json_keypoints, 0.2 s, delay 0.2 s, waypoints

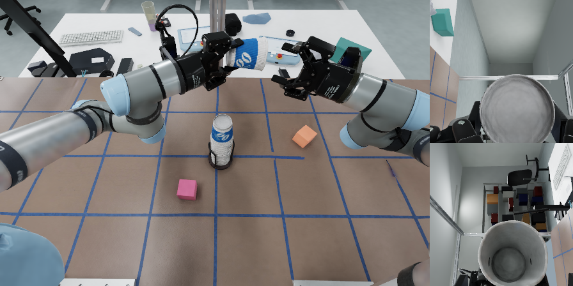R 607 -150 426, 49 87 0, -1 0 -100, 87. L 632 -53 430, 54 -84 -4, 1 -4 100, 62. Camera 201 0 734, 49 0 -87, 1 -100 0
{"right": {"points": [547.5, -254.0, 426.5, 607.2, -149.8, 480.0, 606.4, -149.5, 372.7]}, "left": {"points": [567.2, 47.8, 434.7, 632.6, -54.6, 471.3, 632.1, -51.3, 389.1]}}

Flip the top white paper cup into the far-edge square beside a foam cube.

{"right": {"points": [546.6, -253.5, 426.6, 606.4, -149.3, 480.0, 606.3, -149.6, 372.7]}, "left": {"points": [561.4, 56.6, 429.5, 623.3, -46.5, 469.7, 623.0, -46.1, 388.0]}}
